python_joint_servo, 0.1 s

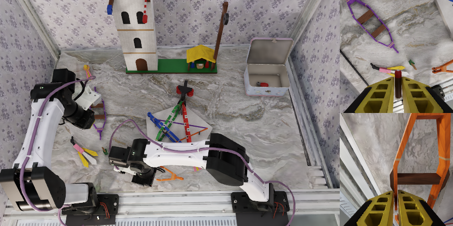R joints 77 123 97 -64 -1 2, 87 98 45, -2 1 -100, 97 -26 -2, 4. L joints 1 78 73 -76 5 31, 250 304 177, 16 -8 -98, -47 -88 0, 9. Camera -152 2 953, 49 1 -87, -1 -100 -2
right.servo_j([1.344, 2.144, 1.694, -1.114, -0.025, 0.037])
right.gripper.move(0.004)
left.servo_j([0.024, 1.357, 1.274, -1.332, 0.086, 0.543])
left.gripper.move(0.009)

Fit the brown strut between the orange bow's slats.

right.servo_j([1.351, 2.165, 1.697, -1.103, -0.001, 0.053])
right.gripper.move(0.000)
left.gripper.move(0.000)
